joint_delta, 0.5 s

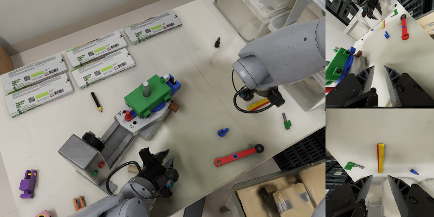R joints 29 -48 -85 -96 32 33 35, 350 -474 65, -1 -49 -87, 100 0 -1, 37. L joints 38 -52 15 -114 -17 27 15, 321 -101 59, 47 -70 -54, -80 -8 -60, 22. Camera 117 23 809, 41 -21 -89, -47 -89 0

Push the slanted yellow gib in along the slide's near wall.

R473505506520501502486502 L500500500500500500500501
